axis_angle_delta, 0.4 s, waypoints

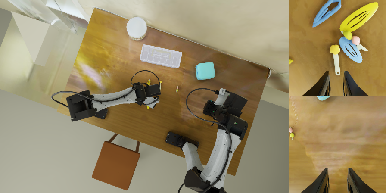R 249 -318 178, 25 1 -97, 1 -100 -1, 27. L 184 34 41, 1 -1 -100, -98 19 -1, 20. Camera 157 -3 942, 3 2 -100, 34 -94 -1

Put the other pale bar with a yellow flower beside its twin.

right position: 0.0 0.0 0.0; rotation: -0.85 0.09 -0.51 0.1; gripper: 2.7
left position: 0.2 -0.1 -2.8; rotation: 0.40 0.22 0.89 4.3; gripper: 2.1
